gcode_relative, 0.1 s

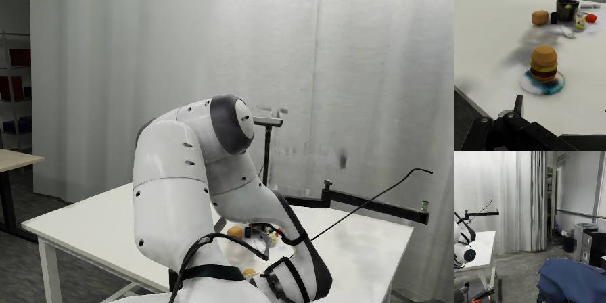R 554 -62 85, 90 29 -33, 31 -95 0, 88. Camera -395 -135 753, 95 18 -25, 18 -98 0

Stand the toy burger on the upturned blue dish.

G91 G1 X0.3 Y-0.4 Z0.2 A0.0 B0.0 C0.0 S88.4
